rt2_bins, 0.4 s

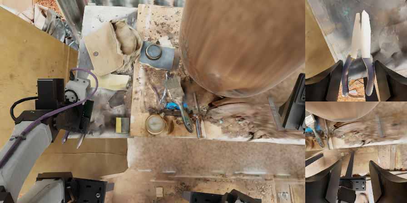R 222 -280 317, 63 -1 -78, -1 -100 0, 49. L 213 245 21, 40 -9 -91, -17 -98 2, 56. Camera 55 1 778, 32 2 -95, 11 -99 1

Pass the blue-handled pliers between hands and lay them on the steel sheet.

0 128 128 128 128 128 128 109 128 128 127 128 127 128 52
